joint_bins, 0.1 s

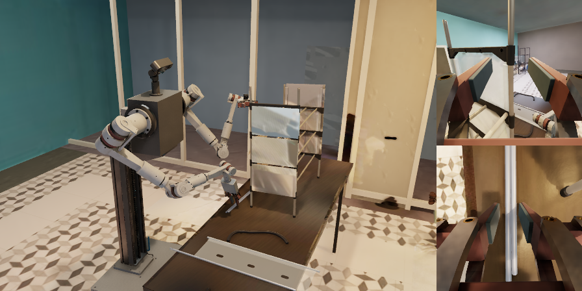R joints 135 -113 -147 -51 35 71 -23, 347 247 26, 9 42 -90, 98 -18 1, 27. L joints 48 85 -121 -123 -89 99 20, 402 310 599, 42 -90 14, -90 -43 -5, 50. Camera 944 -1679 1114, -32 88 -34, 94 34 0

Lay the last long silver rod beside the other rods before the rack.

127 133 129 113 128 138 132 93 128 128 128 128 128 128 128 164
